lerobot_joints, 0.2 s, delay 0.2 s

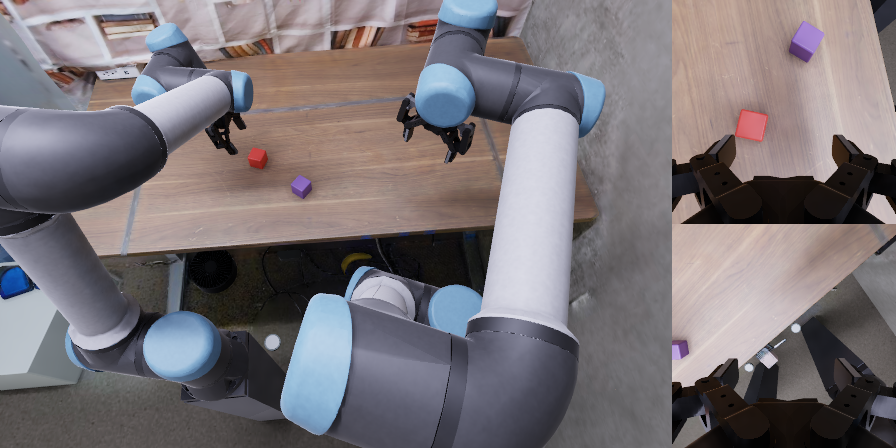R joints -203 -117 117 -88 -89 19, 322 -240 312, -2 2 -100, -67 -74 0, 85. L joints -193 -74 105 -116 -109 88, 532 183 147, -15 -30 -94, -98 19 10, 85. Camera -177 -26 946, 48 -2 -88, -9 -100 -2
{"right_j1.pos": -203.3, "right_j2.pos": -117.4, "right_j3.pos": 117.0, "right_j4.pos": -88.3, "right_j5.pos": -89.4, "right_j6.pos": 18.6, "right_grip.pos": 100, "left_j1.pos": -192.6, "left_j2.pos": -73.9, "left_j3.pos": 105.0, "left_j4.pos": -116.2, "left_j5.pos": -109.3, "left_j6.pos": 88.3, "left_grip.pos": 100}

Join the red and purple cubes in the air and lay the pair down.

{"right_j1.pos": -203.3, "right_j2.pos": -117.4, "right_j3.pos": 117.0, "right_j4.pos": -88.3, "right_j5.pos": -89.4, "right_j6.pos": 18.6, "right_grip.pos": 100, "left_j1.pos": -190.2, "left_j2.pos": -64.7, "left_j3.pos": 102.4, "left_j4.pos": -121.2, "left_j5.pos": -113.6, "left_j6.pos": 103.6, "left_grip.pos": 100}
